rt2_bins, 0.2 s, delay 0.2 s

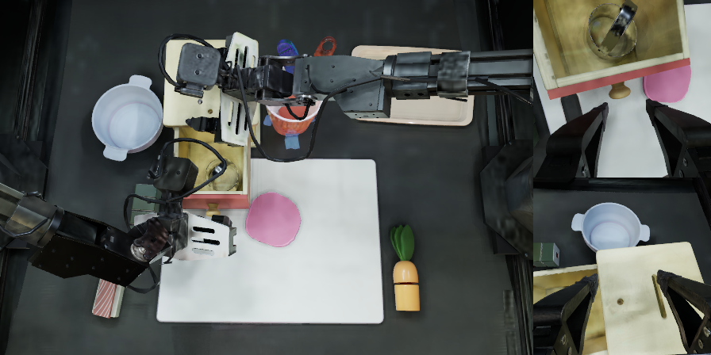R 119 101 147, 19 74 -64, 98 -10 17, 61. L -56 74 56, 39 -36 -85, -16 -93 32, 41. Camera -192 -12 826, 27 1 -96, 1 -100 0

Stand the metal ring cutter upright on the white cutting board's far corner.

0 128 128 128 128 128 128 0 129 153 129 140 104 136 62
